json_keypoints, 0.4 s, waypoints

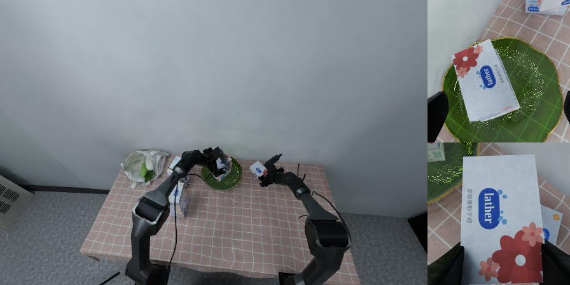R 458 -213 125, 54 28 -79, 61 -78 14, 54. L 468 35 197, 41 -50 -76, -86 -48 -15, 99. Camera -43 29 962, 65 4 -76, 7 -100 1
{"right": {"points": [392.5, -245.9, 220.4, 435.0, -183.7, 119.9, 480.1, -241.3, 130.5]}, "left": {"points": [418.1, 94.4, 288.5, 416.1, 6.0, 187.9, 518.9, 63.4, 205.9]}}

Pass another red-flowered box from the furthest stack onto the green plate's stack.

{"right": {"points": [355.0, -196.4, 260.6, 402.9, -141.4, 163.9, 429.7, -158.7, 173.0]}, "left": {"points": [384.6, 87.1, 318.2, 364.2, 10.7, 209.9, 477.8, 23.3, 245.8]}}
